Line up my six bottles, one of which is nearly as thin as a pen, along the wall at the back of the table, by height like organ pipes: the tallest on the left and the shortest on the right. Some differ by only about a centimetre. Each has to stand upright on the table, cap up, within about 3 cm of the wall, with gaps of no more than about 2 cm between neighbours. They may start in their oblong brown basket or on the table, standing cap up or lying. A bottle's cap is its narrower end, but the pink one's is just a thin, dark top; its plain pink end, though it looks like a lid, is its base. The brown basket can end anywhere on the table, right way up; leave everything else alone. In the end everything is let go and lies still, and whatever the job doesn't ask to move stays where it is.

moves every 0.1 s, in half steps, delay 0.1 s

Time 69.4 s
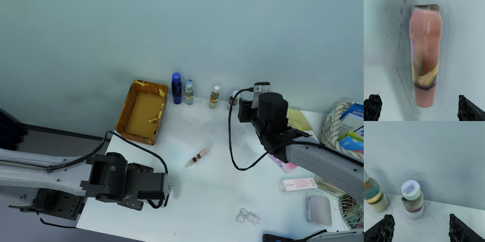C561 R557645352498546589600498503051 L467662282503598519474520405069

L504524505
L507548510499498498500
L507546510
L511546510
L521538512500498491500
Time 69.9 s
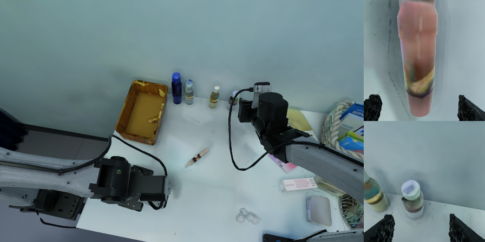C561 R557645352498546589600498503051 L466668282501598519473519406069

L518540514500498491500
L516538515498496492500
L516530515498496492500
L517518512498496492500
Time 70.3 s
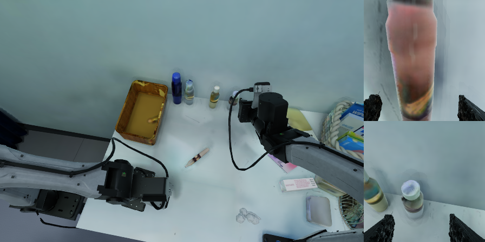C561 R557645352498546589600498503051 L467674283502598519473519406069

L514514511499498494500
L511514510
L508518512
L506520513
